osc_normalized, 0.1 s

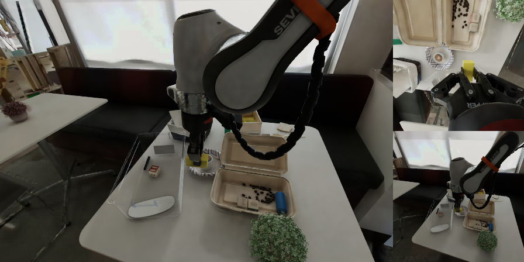R 591 116 171, 7 -1 -100, -49 87 -5, 29. Camera 335 399 518, 56 -62 -56, -77 -63 -7

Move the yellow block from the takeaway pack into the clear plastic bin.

[0.077, 0.046, 0.004, 0.000, -0.008, 0.013, 1.00]
